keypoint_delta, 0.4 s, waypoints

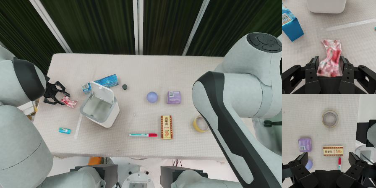R 248 583 206, -1 100 -5, -3 -5 -100, 85. L -429 860 325, 65 72 -26, -37 0 -93, 44. Camera 880, 1 92 38, 100 -1 0

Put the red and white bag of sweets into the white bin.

L508461495502511542477507465
